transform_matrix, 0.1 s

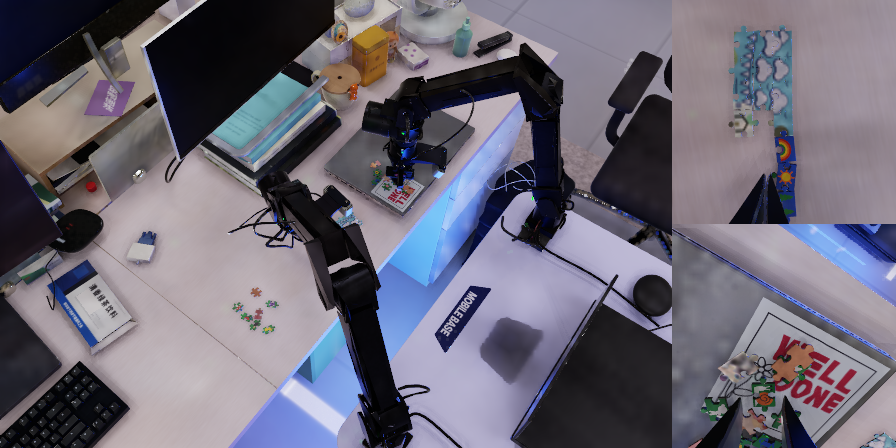R 315 -182 42, -1 0 -100, -52 85 1, 22. L 355 50 37, -6 -42 -91, -98 19 -2, 0. Camera -120 610 1219, 33 -43 -84, -79 -61 0
right matrix: -0.854 -0.520 -0.008 0.315 -0.520 0.854 0.004 -0.182 0.005 0.007 -1.000 0.042; gripper: 0.022
left matrix: -0.185 -0.981 -0.063 0.355 -0.887 0.195 -0.419 0.050 0.424 -0.022 -0.906 0.037; gripper: 0.000

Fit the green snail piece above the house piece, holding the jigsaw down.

left matrix: 0.103 -0.989 0.104 0.351 -0.739 -0.146 -0.658 0.070 0.666 -0.009 -0.746 0.036
